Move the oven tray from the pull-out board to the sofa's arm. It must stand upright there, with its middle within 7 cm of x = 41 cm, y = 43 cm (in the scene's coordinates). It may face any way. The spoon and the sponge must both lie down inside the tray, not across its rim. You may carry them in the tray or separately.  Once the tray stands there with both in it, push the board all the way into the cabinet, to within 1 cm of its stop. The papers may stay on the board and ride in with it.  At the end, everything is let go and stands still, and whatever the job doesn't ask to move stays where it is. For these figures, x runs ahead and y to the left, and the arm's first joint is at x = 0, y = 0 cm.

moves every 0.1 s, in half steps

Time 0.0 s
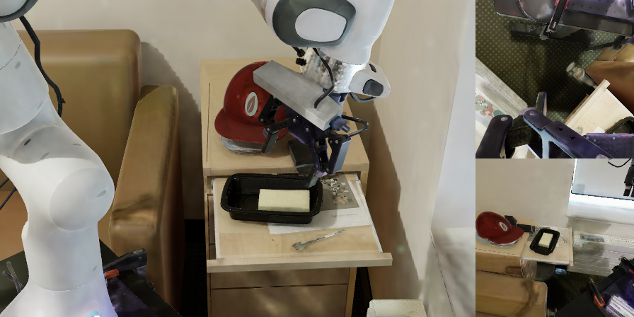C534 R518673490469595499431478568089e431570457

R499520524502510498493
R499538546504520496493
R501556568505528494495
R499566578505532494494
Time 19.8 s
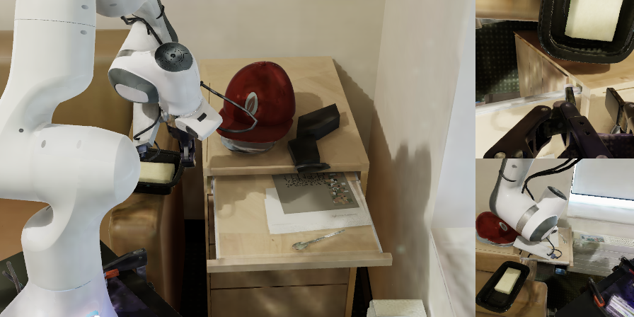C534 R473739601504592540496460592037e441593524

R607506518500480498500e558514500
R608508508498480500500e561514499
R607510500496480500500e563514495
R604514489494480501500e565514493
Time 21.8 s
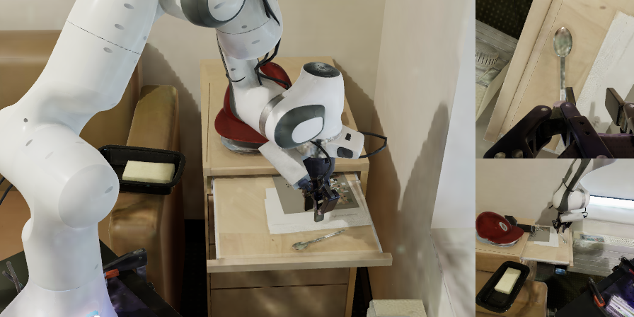C534 R541749561501600505455496589037e480599509

R523508458488496503500e517506488
R513506471489498505500e511506493
R506504483493498505500e506504497
R501502490495500506500
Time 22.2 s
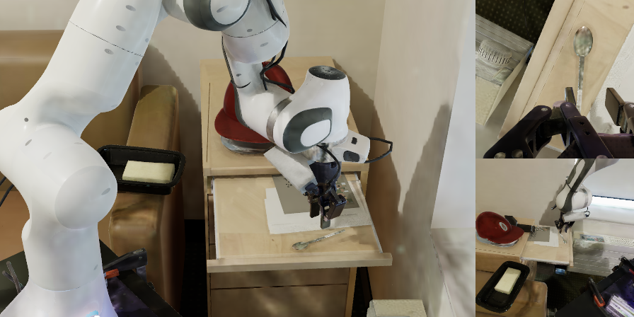C534 R543750557502600502454499589037e481599507

R501502494496500504500
R501502494496500504500
R501502494496500504500
R501502494496500504500
R501502494
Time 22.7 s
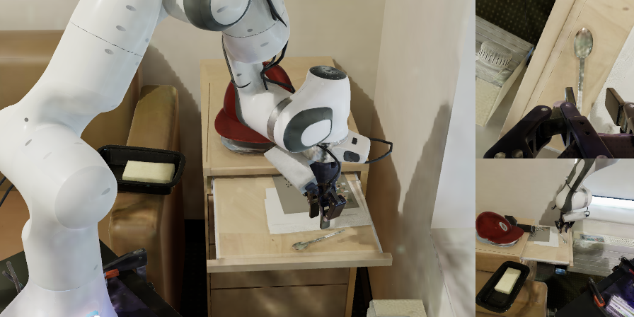C534 R543750557501600501454499589037e481600507

R502500496
R502500496
R502500496
R502500496
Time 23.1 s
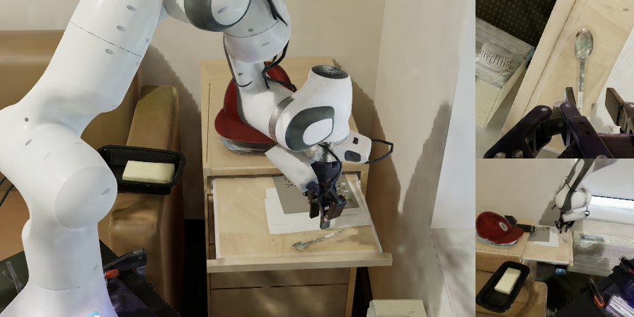C534 R543750557500600500454500589037e481600508

R502500496
hold
hold
hold
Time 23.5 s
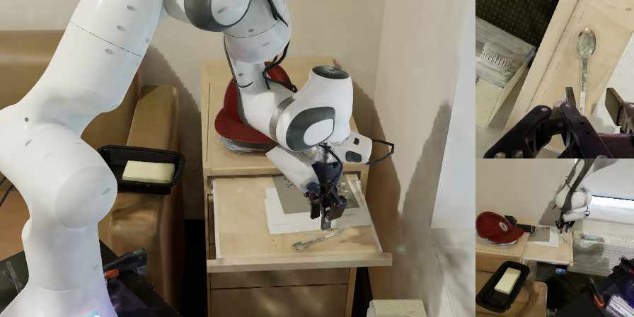C534 R543750556500600500454500589037e481600508

hold
R498506502500500500494
R498512502500500500494
R498518502
R500520504
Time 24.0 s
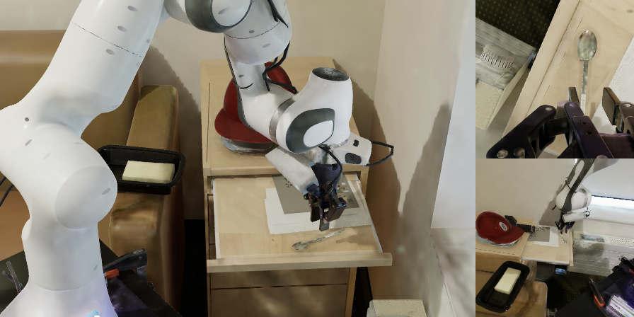C534 R543751556499600499454500589031e482601508

R501520506500500500495
R503522506500500498495
R503522506
R503522506
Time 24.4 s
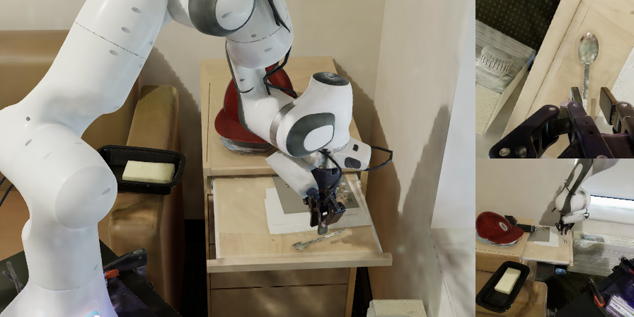C534 R542754556499600499454501589025e483602509

R503522506
R505522507
R507520507
R507520507
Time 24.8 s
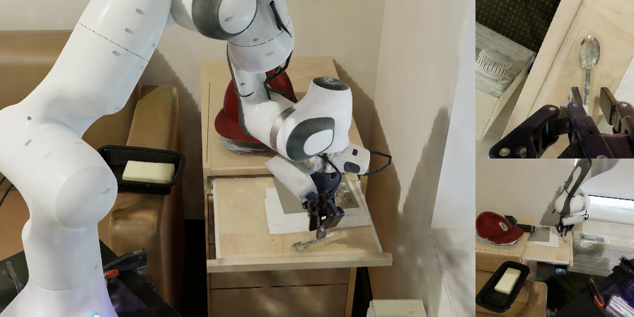C534 R542757556498600498454501589025e484604510

R507522507504502496500
R507518509504502496500
R507516509505502494500
R509516509505500494500
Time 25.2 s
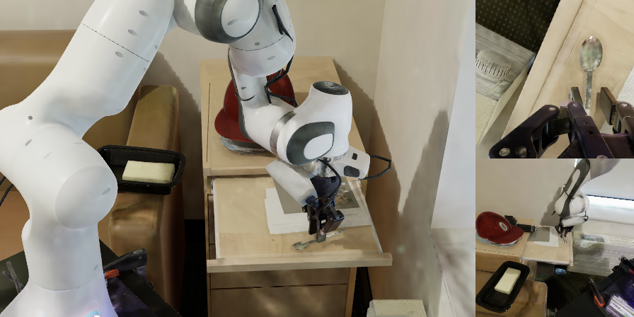C534 R542759556498600498454501589025e485606511

R507516509505500494500
R507516509
R507516509
R507516509
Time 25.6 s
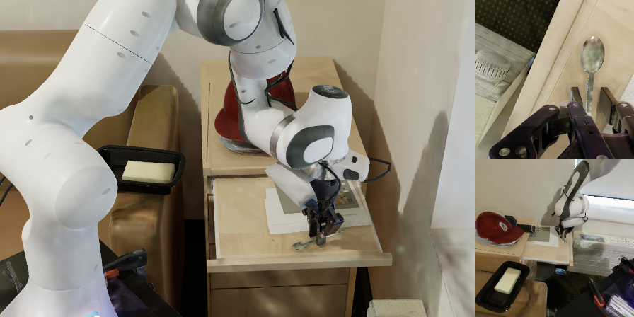C534 R542761556498600498454501589025e485607511

R507516509
R507516509
R507516507
R505520507
R505524507
R505528507
R500500500500500500500
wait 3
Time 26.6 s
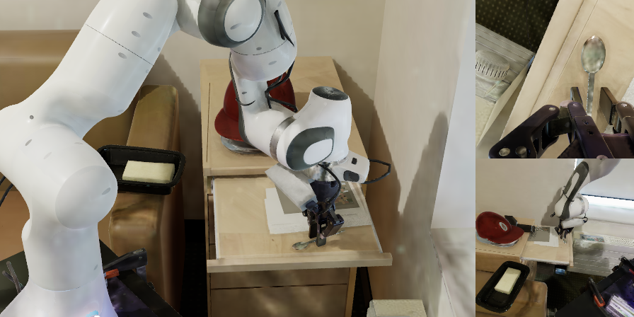C534 R542762556498600498454501589025e486608511

R500500500500500500474
R500500500500500500474
R500500500500500500478
R498500500500500500487
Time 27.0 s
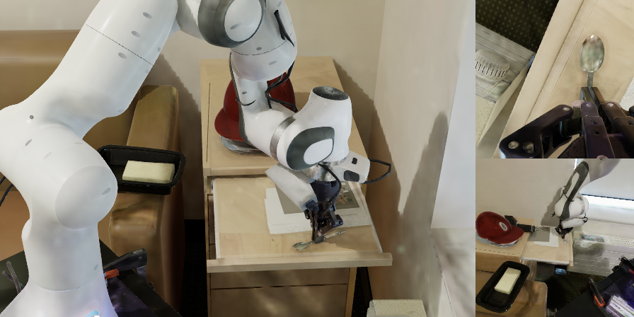C534 R542762556498600498454501589005e486607511

R498500500500500500495
R498500500500500500495
R498500500500500500495
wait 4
R498466500
R496432500
R477402508500502500495
R458380516500506500495
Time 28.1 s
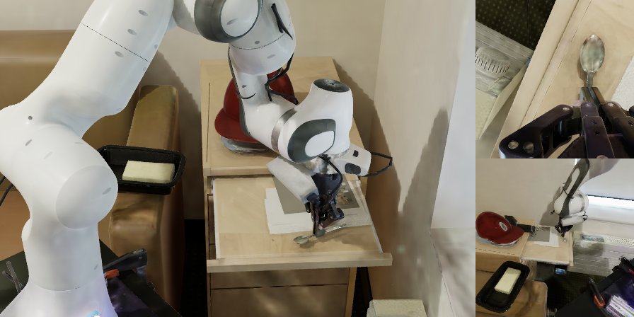C534 R543758557498600498454501589005e484606511

R429396522500510500495
R407422526500514500495
R395450525500516500495
R418470513500514500495
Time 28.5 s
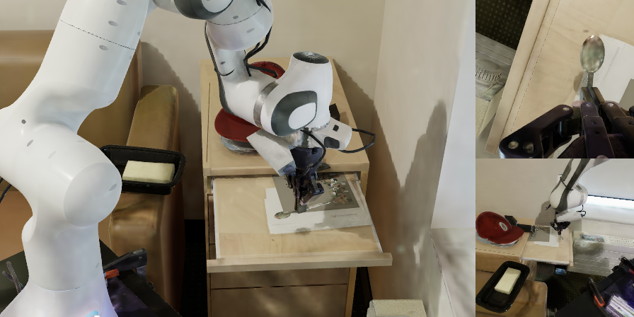C534 R531746563498600497459502591005e475596510

R422478514502514500495
R426480516502516498495
R419478523504518498495
R433478521504514496495
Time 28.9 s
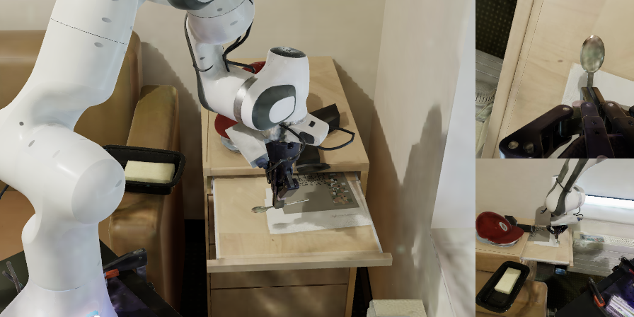C534 R520746567497600496465503594005e470594512

R431478525506514497495
R429478526507514495495
R420478530507516495495
R435480523506514497495
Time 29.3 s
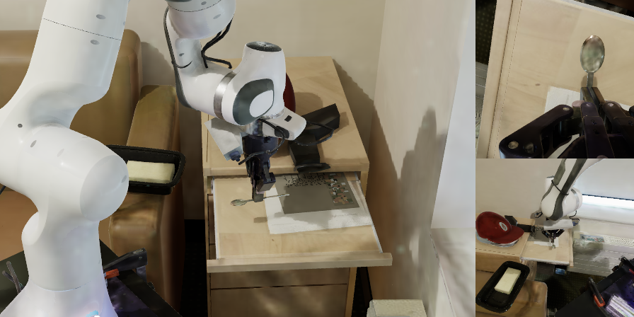C534 R509745572497600496471503596005e465593514

R431480525506514497495
R431478527506516497495
R422478530506518497495
R437480523506514497495
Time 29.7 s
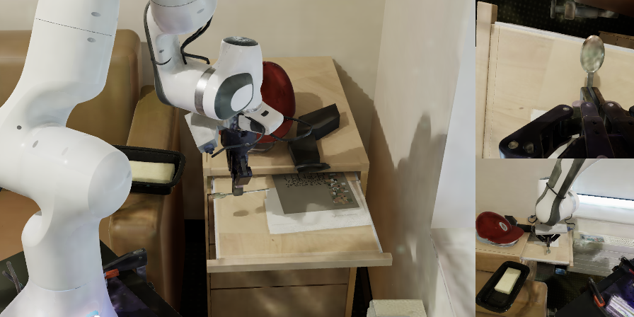C534 R498745576498600496477503597005e460591515

R433480525506514497495
R431480527506514497495
R422480532506516497495
R437480525506514497495
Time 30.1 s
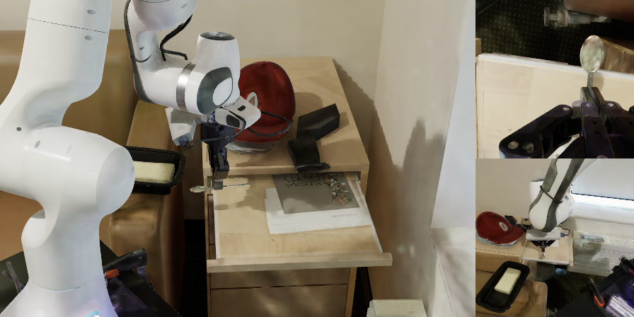C534 R487744581498600496483503598005e455591517

R435480525506514497495
R433480527506516499495
R424480530506518499495
R439482524506514499495
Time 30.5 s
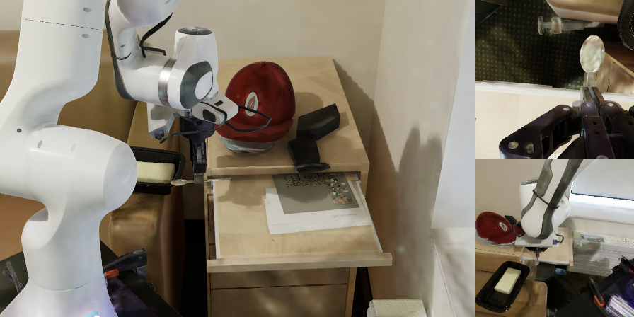C534 R478743585499600497489503599005e450590518

R435482525506514499495
R430482529506514499495
R422482534506516499495
R439482527506514499495
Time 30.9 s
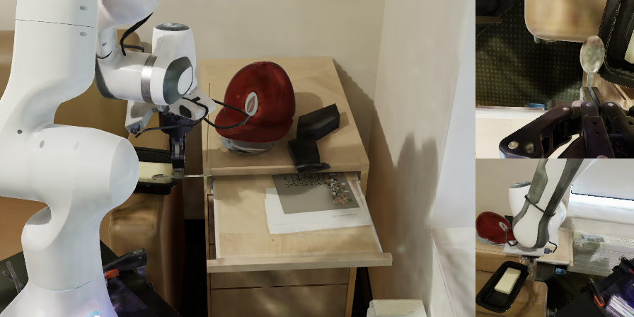C534 R467743589499600497495503600005e445590520

R436482531506514499495
R436482535506516499495
R427482542506518499495
R440484536504514500495
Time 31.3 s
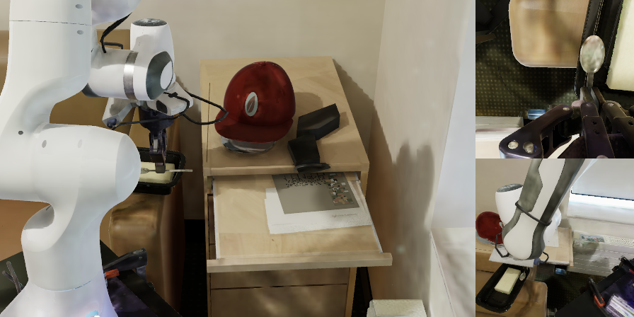C534 R457742594500600498501502600005e440590521

R436488535504514500495
R434494535502516500495
R427500538502518500495
R440502532500514502495
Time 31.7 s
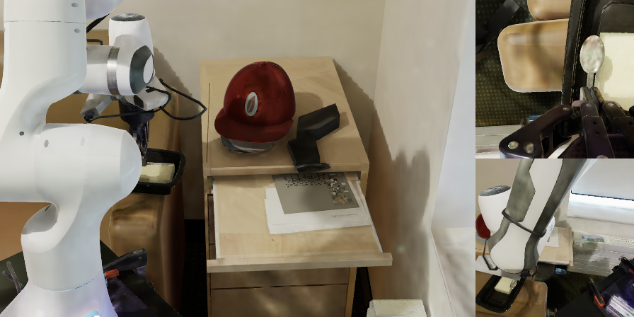C534 R444741599500600500509500600005e435590522

R455524525500510502495
R472538519500508502495
R482548516500508502495
R488540517
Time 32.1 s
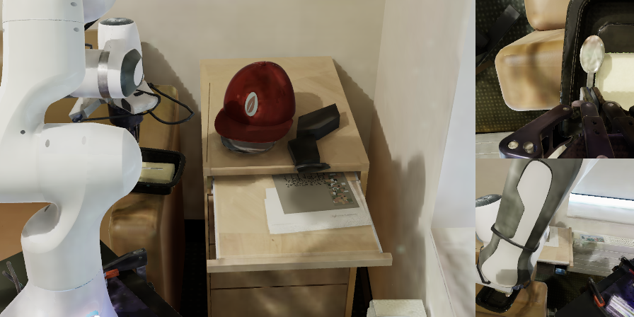C534 R439745600500600498512502599005e433593524

R492538517
R494532517
R496530518
R494526515
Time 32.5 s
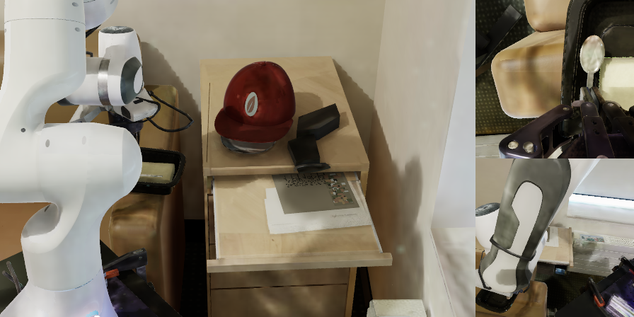C534 R439750600500600497512503599005e432596527

R494524515506502501495
R494524515506502501495
R494522515506502501495
R494520515506502501495
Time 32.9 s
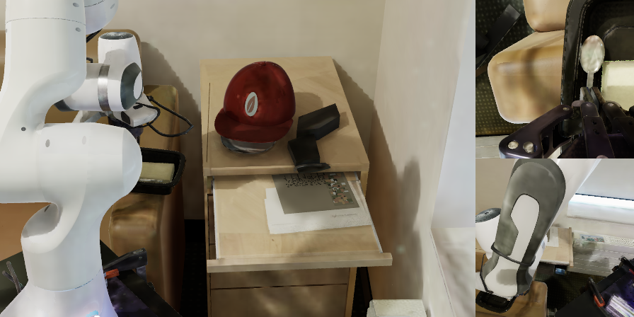C534 R439752600501600497512503599005e432598529

R496514516506502503495
R496510516506502503495
R496504516506502503495
R496502516506502503495
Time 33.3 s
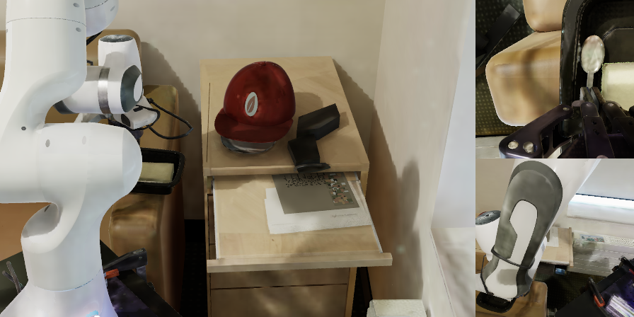C534 R439754600501600497512503599005e432599530

R496502514506502503495
R496502514506502503495
R497502512
R497502508
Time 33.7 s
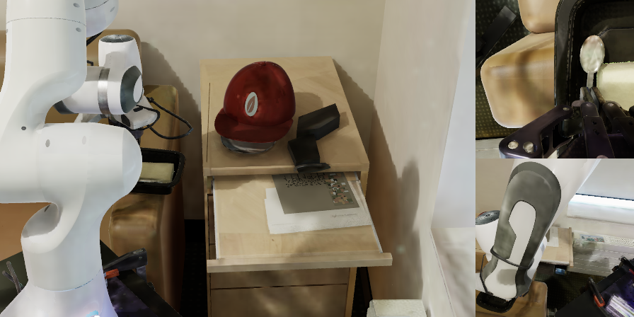C534 R439754602500600499514501599005e432599530

R498502504
hold
hold
hold
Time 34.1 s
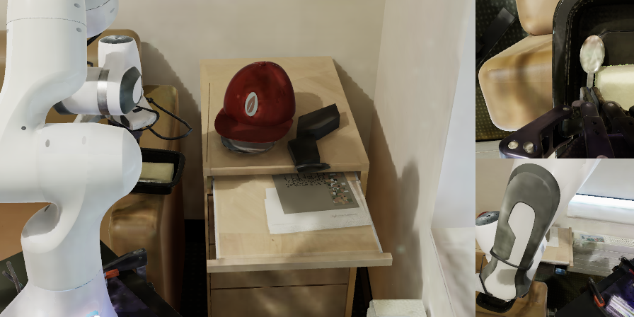C534 R438754602500600500514500599005e432600531

hold
hold
hold
hold
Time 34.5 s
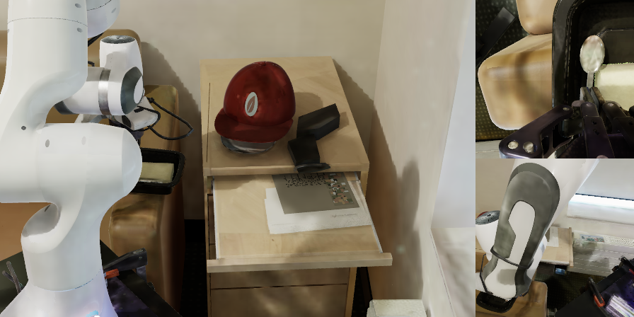C534 R439754602500600500513500599005e433600531

hold
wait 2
R500498500500500500514
R500498500500500500506
R500498500500500500506
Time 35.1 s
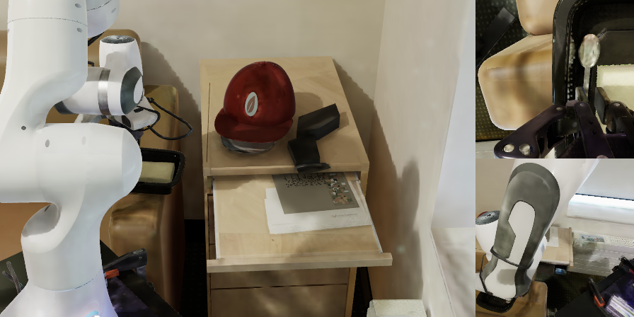C534 R438754602500600500513500599013e433600531

hold
hold
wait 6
R500476498
R500454498
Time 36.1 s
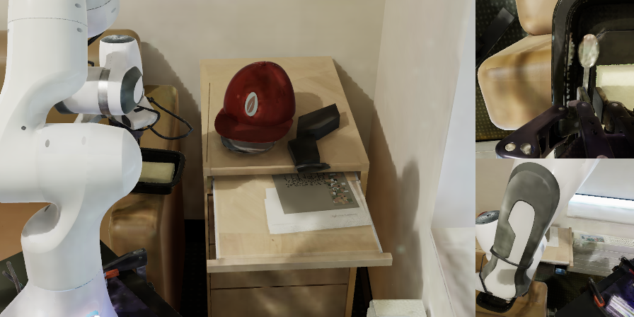C534 R438754603500600500513500599012e433599530

R500432498
R499418492
R500434484
R503456476
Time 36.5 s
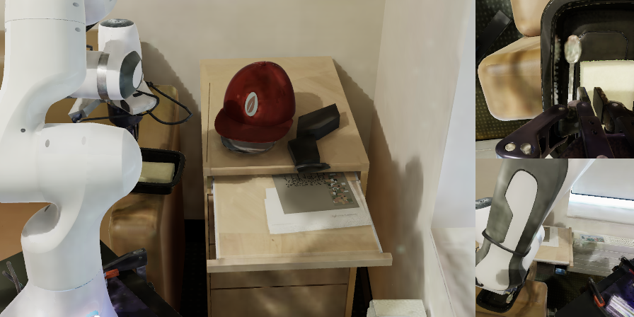C534 R438745606499600502513498599012e433595526

R503478472
R503492470494500497500
R505496474494500497500
R505494476494500497500
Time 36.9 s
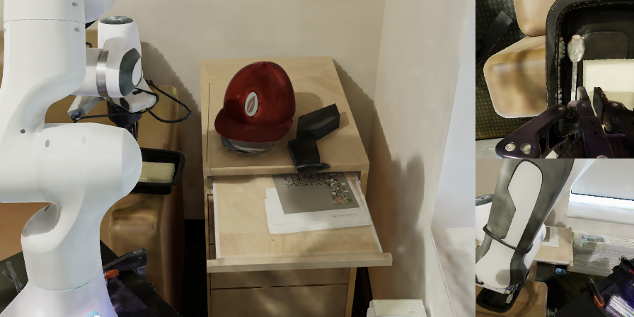C534 R438744604499600501513499599012e433594525

R504492482
R503490488
R501492494
R500496498
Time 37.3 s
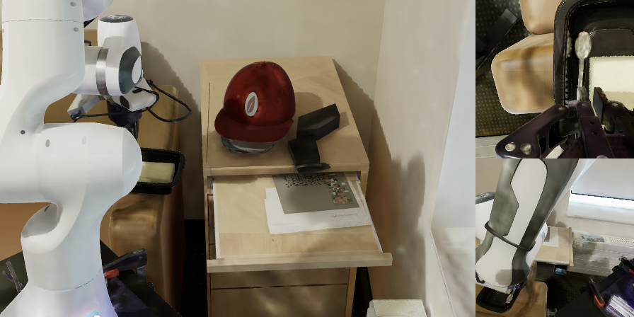C534 R438743602499600500513500599012e432593524

hold
hold
R502504502
hold
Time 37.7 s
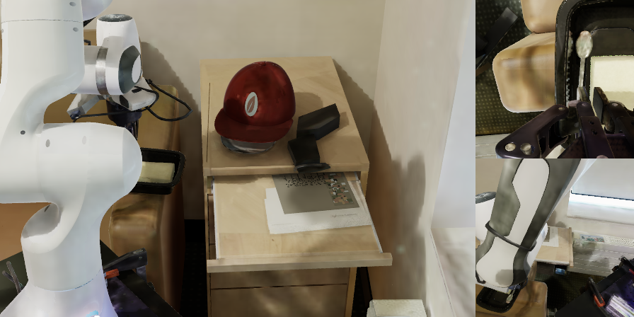C534 R438742602500600499513501599012e432592524

hold
hold
hold
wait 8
R522504484502498500500
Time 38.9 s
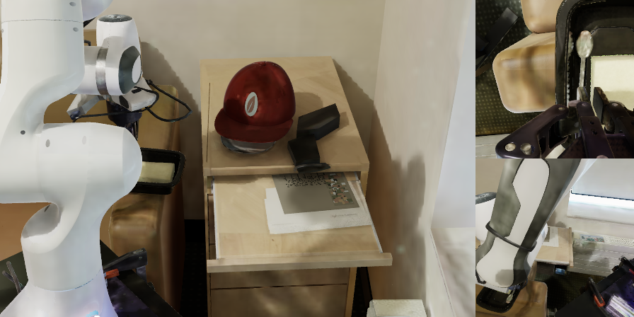C534 R439743602500600499513501599012e432592524

R546504465504498500500
R566504447506496499500
R562500450508494499500
R564494445510494499500
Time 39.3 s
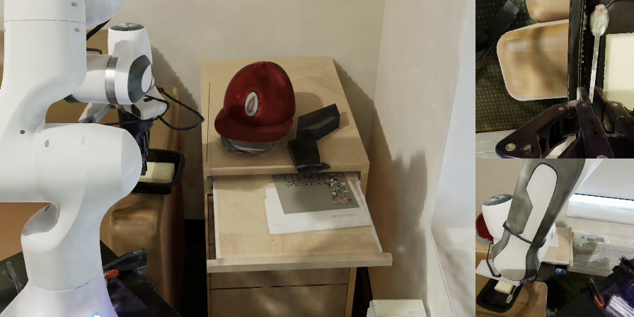C534 R446746597501600500514500599012e435592523

R563486440512492501500
R570482433512492501500
R554480444510494501500
R553480441510494501500
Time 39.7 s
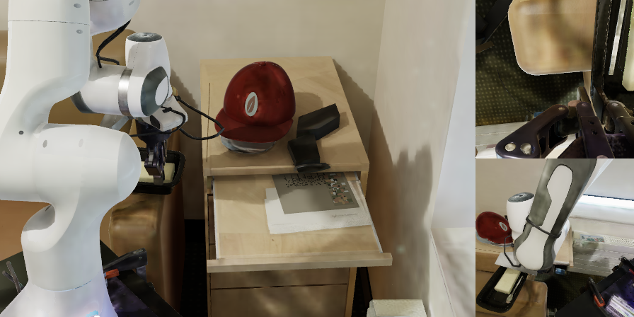C534 R457746589502600502512498599012e440590521

R551480441512492501500
R558484434512492503500
R548484443512494503500
R553484441512494503495
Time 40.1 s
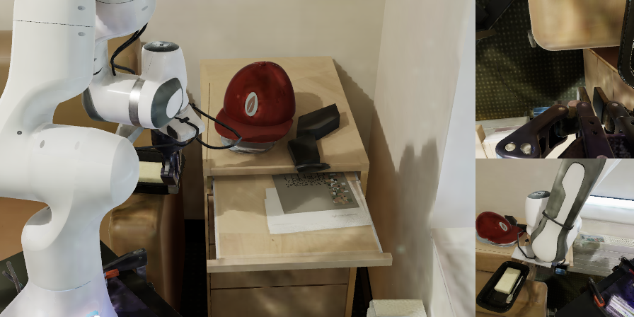C534 R466747581501600505510495599011e445589518

R553482439512494501495
R560484434512494501500
R546484445510494499500
R550484443510494499500
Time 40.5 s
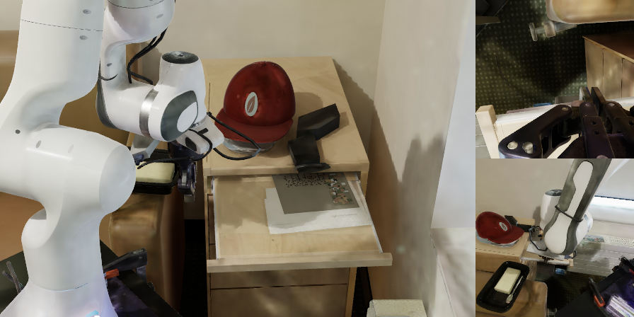C534 R474747574500600507508493599006e451588515

R553484441512494499500
R560486434512492499500
R551484441510494499500
R555486438510494499500
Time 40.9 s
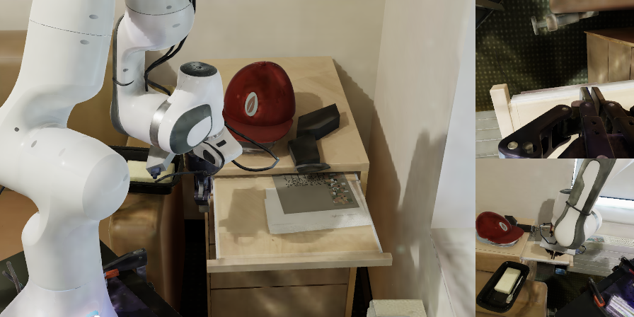C534 R483748565500599510506490599006e459587510

R555486438510494499500
R560486432510492497500
R550486443508494497500
R553488441508492497500
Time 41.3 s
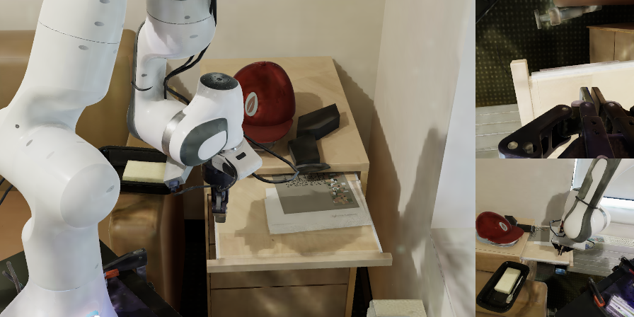C534 R491748556499599513505487599006e467587504

R553490441511492495500
R560492434511490495500
R551494441509492495500
R553498439508492497495
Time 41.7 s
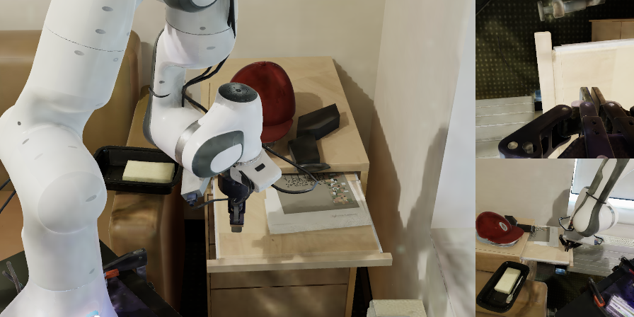C534 R500748548499599515503485599006e473587496

R553500441510492497495
R559502438510492497500
R548504449510492497500
R550506447510492497500
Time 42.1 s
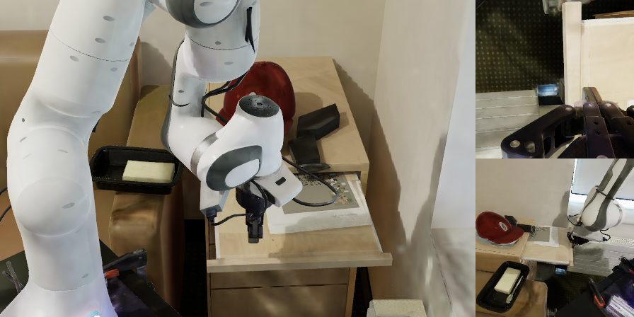C534 R508748539498598518500482598001e479588487

R552508449510492497500
R562508444510492497498
R553506458511492495498
R554524462510494497498
